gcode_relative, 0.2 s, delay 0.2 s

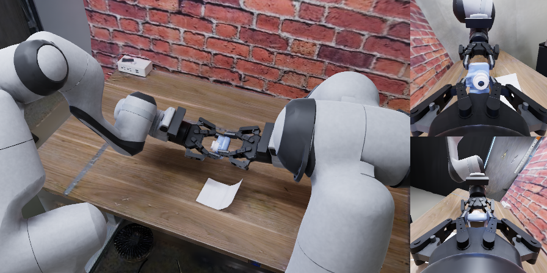R 530 45 181, 9 96 -25, 94 0 34, 49. L 544 73 145, 9 -96 -25, -94 0 -34, 53. Camera -221 -169 981, 67 25 -70, 35 -94 0

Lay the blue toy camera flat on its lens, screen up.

T1 G91 G1 X0.0 Y0.0 Z0.0 A0.0 B0.0 C0.0 S8.7
T2 G91 G1 X0.0 Y0.0 Z0.0 A0.0 B0.0 C0.0 S84.5
